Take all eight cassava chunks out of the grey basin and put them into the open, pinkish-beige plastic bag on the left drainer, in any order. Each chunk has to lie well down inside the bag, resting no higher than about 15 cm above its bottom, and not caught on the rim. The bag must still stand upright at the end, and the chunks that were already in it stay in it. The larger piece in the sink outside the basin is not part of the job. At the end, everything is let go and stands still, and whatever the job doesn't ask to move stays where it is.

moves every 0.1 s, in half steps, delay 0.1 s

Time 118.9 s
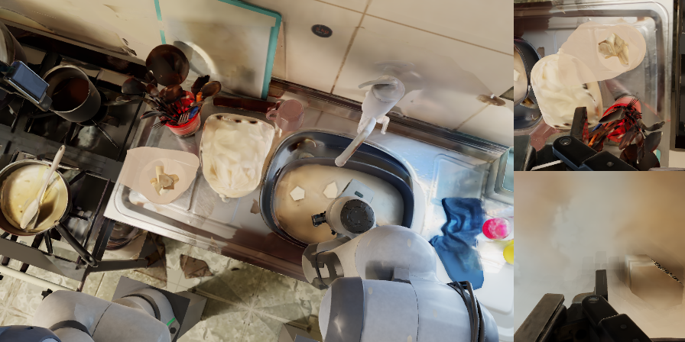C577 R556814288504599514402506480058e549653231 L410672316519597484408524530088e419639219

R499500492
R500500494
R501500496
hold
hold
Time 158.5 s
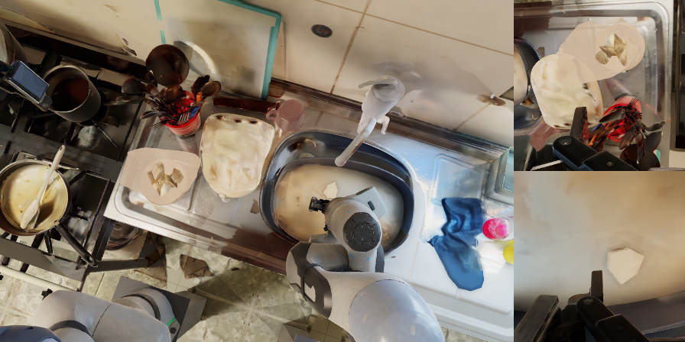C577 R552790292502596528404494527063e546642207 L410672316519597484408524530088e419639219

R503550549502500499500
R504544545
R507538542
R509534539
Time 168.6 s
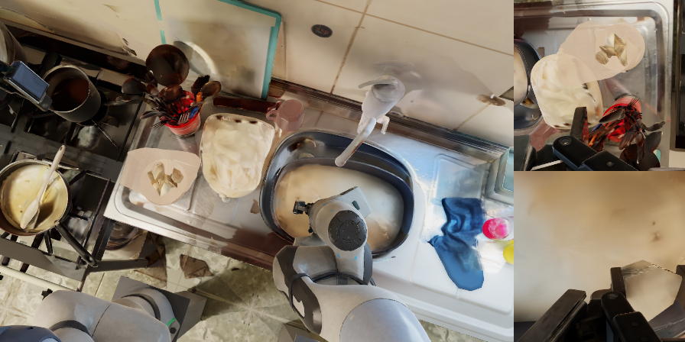C577 R535781287496597524403491523039e545639193 L410672316519597484408524530088e419639219

R367404503498492513490
R365406517498492513490
R361406531496492514490
R359406538495494512490
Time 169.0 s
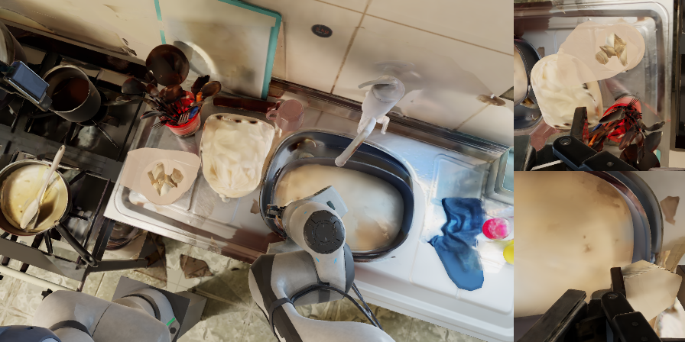C577 R517768285489597521402486517039e546639179 L410672316519597484408524530088e419639219

R356406541494494513490
R353408539494494513490
R365420538494494513490
R378434538495494510490
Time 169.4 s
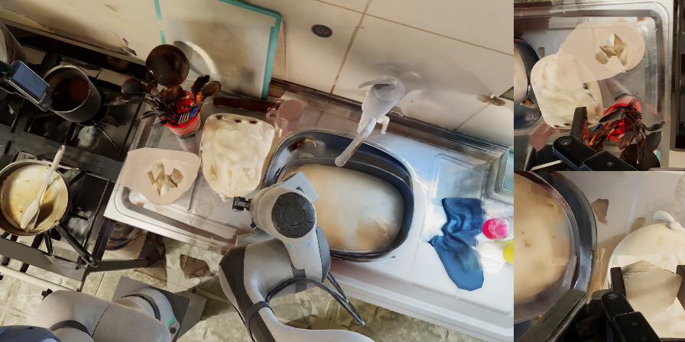C577 R498754287484597518403481512039e546639177 L410672316519597484408524530088e419639219

R386448537495496510490
R411468535494498508490
R405482539492498509490
R397490544492498509490
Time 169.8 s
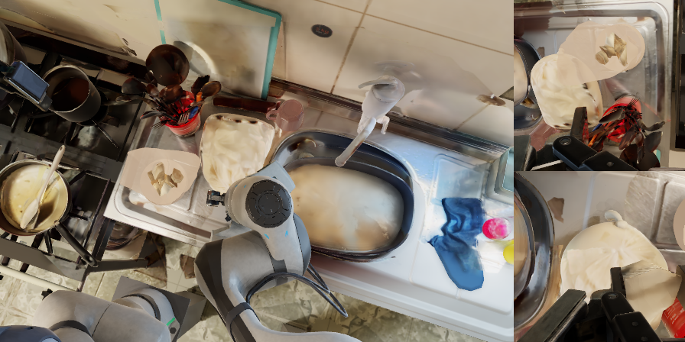C577 R488747289480597516403479509039e545639179 L410672316519597484408524530088e419639219

R383492549492498509490
R399496545492498509490
R395500547492498509490
R390504550492498509490
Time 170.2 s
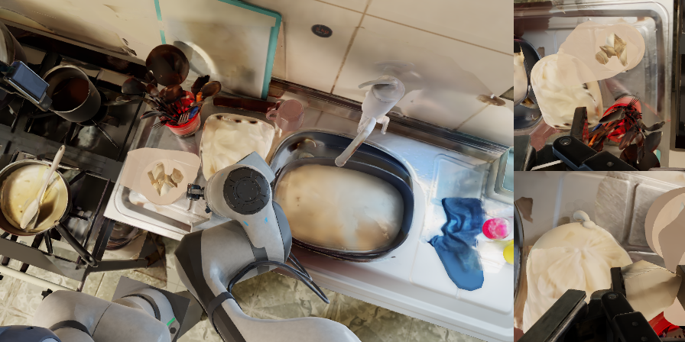C577 R477745292477596514403476507039e542639185 L410672316519597484408524530088e419639219

R380504552492498509490
R395506545494500506490
R393516545494500506490
R392526548494502506490
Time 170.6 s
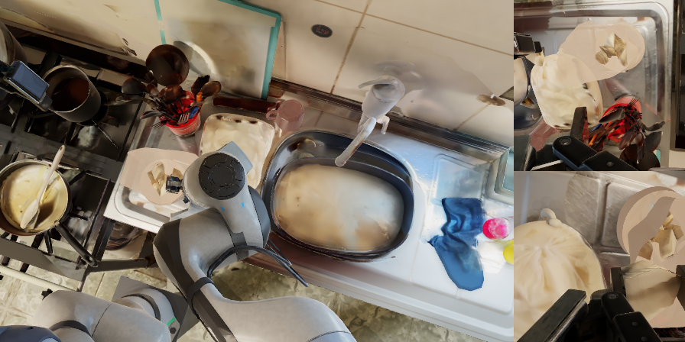C577 R466745295476596512403475505039e538639193 L410672316519597484408524530088e419639219

R385532552496502506490
R402528549497502505490
R410546548
R417564550
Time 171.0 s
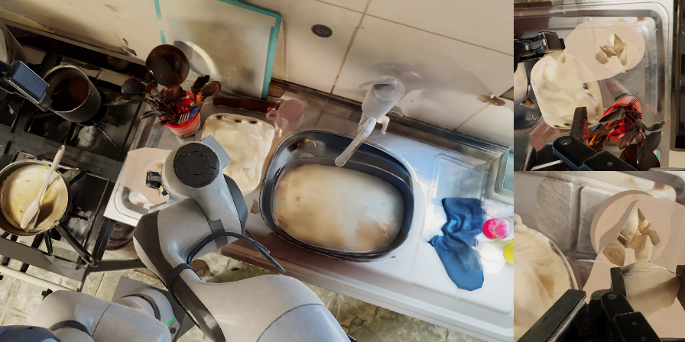C577 R455749298474596510404474505039e533641201 L410672316519597484408524530088e419639219

R417580550
R428566542
R433576541
R439582539
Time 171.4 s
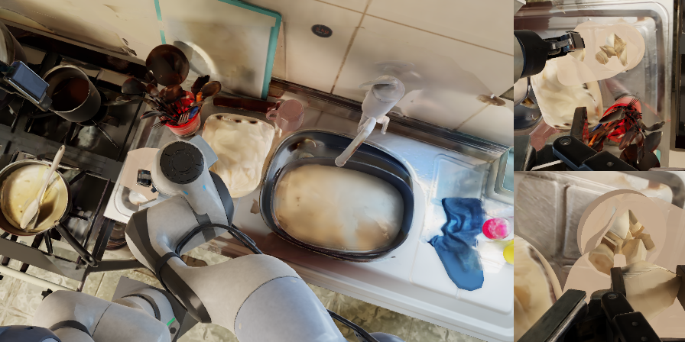C577 R449758300475596510404474505039e528644209 L410672316519597484408524530088e419639219

R441592538
R446576534
R446574534
R446566534
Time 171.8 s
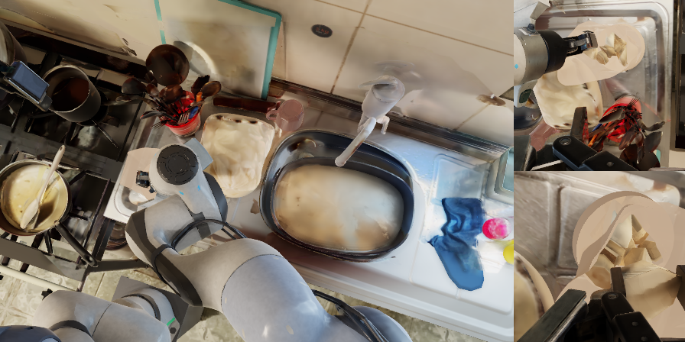C577 R446769302475596509404474505039e524647216 L410672316519597484408524530088e419639219

R447562532
R450558529
R454554528
R458548526
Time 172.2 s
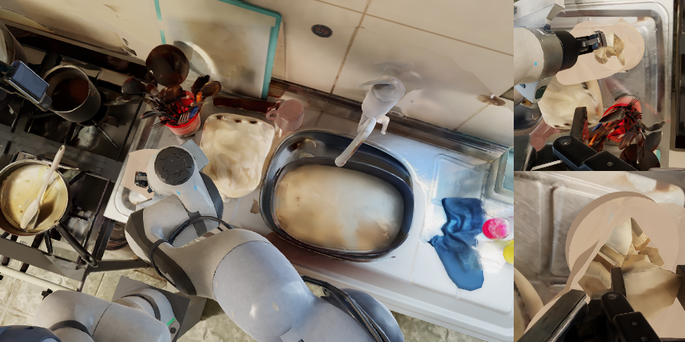C577 R444776303475596510404474505039e521650221 L410672316519597484408524530088e419639219

R460542526
R462534525
R464534524
R464534524
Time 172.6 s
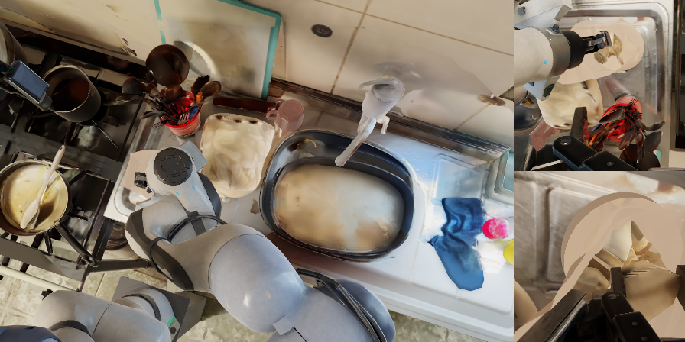C577 R442779304475596509404474505039e520652223 L410672316519597484408524530088e419639219

R466534524
R465532522
R467528521
R467524521501504502514
